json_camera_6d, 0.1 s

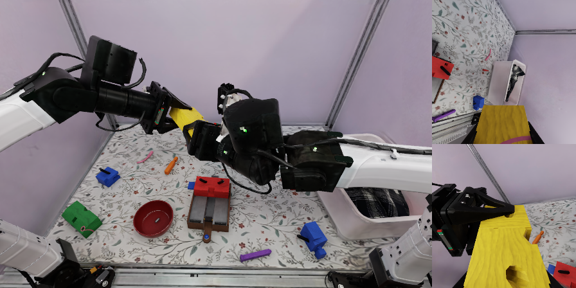R -38 -26 446, -61 -33 72, 74 9 66, 60. L -80 -70 501, 73 9 67, 43 -82 -37, 44. Camera 649, -1 -77 -64
{"right": {"position": [-0.038, -0.026, 0.446], "rotation": [0.284, -0.940, -0.191, 0.743, 0.090, 0.664], "gripper": 0.060}, "left": {"position": [-0.080, -0.070, 0.501], "rotation": [-0.524, -0.560, 0.642, 0.432, -0.824, -0.366], "gripper": 0.044}}

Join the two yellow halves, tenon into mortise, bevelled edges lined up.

{"right": {"position": [-0.038, -0.026, 0.446], "rotation": [0.284, -0.940, -0.191, 0.743, 0.090, 0.664], "gripper": 0.019}, "left": {"position": [-0.080, -0.071, 0.501], "rotation": [-0.525, -0.560, 0.641, 0.431, -0.824, -0.368], "gripper": 0.001}}
